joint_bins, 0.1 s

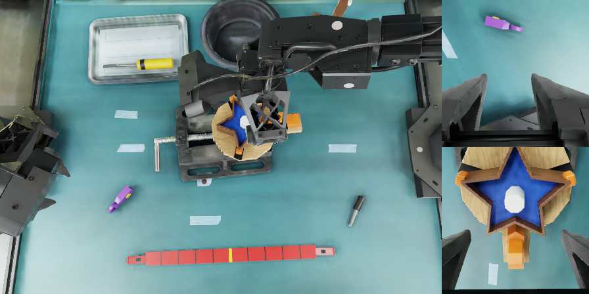R joints -7 14 1 2 75 -13, 45 -52 148, -1 0 -100, 99 11 -1, 77. L joints -23 -37 45 0 66 0, -86 266 182, -11 -23 -97, -92 39 1, 40. Camera -139 0 674, 23 2 -97, 0 -100 -2

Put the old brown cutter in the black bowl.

128 130 132 128 122 128 254 128 128 128 128 128 128 133
